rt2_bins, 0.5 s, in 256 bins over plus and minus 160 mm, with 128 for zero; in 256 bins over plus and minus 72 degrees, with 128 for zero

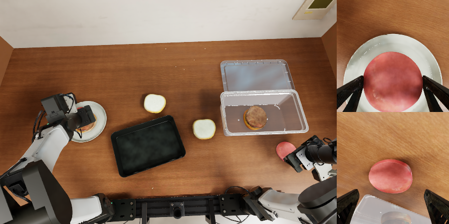R 166 -459 53, 19 2 -98, -51 86 -8, 92. L 351 374 64, 50 17 -85, 33 -94 1, 83. Camera 67 26 789, 37 -1 -93, -5 -100 -1

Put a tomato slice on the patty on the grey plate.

0 128 128 129 128 128 128 0 128 128 128 128 128 128 37
